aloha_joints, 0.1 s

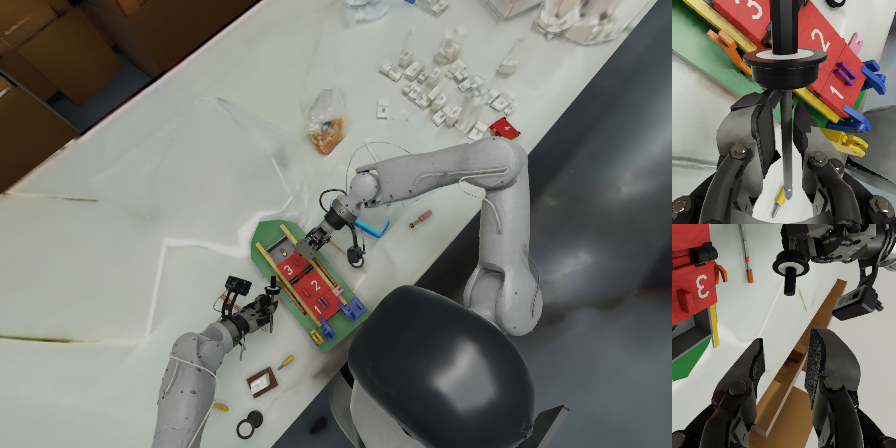R joints 44 -50 -62 -102 -94 22 -33, 419 -58 229, 8 90 -43, -11 44 89, 31. L joints -32 -50 55 -94 -29 -40 -19, 398 102 153, -7 -75 -66, -78 -37 50, 8. Camera 209 44 1186, 20 -22 -95, -74 -68 0
[-0.558, -0.868, 0.961, -1.637, -0.505, -0.697, -0.339, 0.07, 0.764, -0.869, -1.083, -1.778, -1.636, 0.390, -0.579, 0.26]

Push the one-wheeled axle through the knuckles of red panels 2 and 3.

[-0.541, -0.926, 0.904, -1.682, -0.641, -0.661, -0.334, 0.00, 0.762, -0.869, -1.082, -1.777, -1.636, 0.392, -0.579, 0.27]
